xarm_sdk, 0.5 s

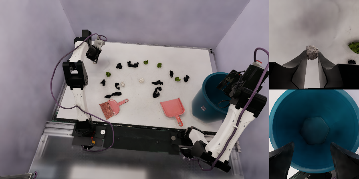R 185 -414 341, 59 -45 -67, -61 -79 -1, 69. L 501 357 83, 36 -13 -92, -42 -91 -4, 19. Camera -161 19 947, 46 3 -89, 8 -100 1
right.set_servo_cartesian([185.4, -413.8, 340.7, -178.8, -48.1, -38.8])
right.set_gripper_position(702)
left.set_servo_cartesian([501.3, 357.4, 82.5, -177.8, -22.4, -25.8])
left.set_gripper_position(187)

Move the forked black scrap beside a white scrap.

right.set_servo_cartesian([233.1, -381.7, 344.3, -179.8, -47.8, -30.2])
right.set_gripper_position(706)
left.set_servo_cartesian([524.7, 387.2, 58.5, -179.6, -23.6, -21.1])
left.set_gripper_position(163)
